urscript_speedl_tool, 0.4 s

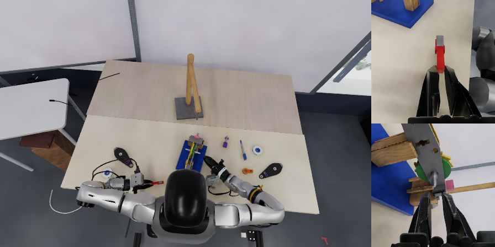R 116 950 344, -68 12 72, 10 -96 25, 14. L -137 1000 239, 84 51 16, 18 0 -98, 9. Camera 1041, 2 87 49, 100 -2 0

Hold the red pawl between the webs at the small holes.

speedl(in_tool([0.000, 0.000, 0.000, 0.00, 0.00, 0.00]), a=5) # right
rq_move(213) # right
speedl(in_tool([-0.002, 0.000, 0.000, -0.01, 0.00, -0.01]), a=5) # left
rq_move(255) # left
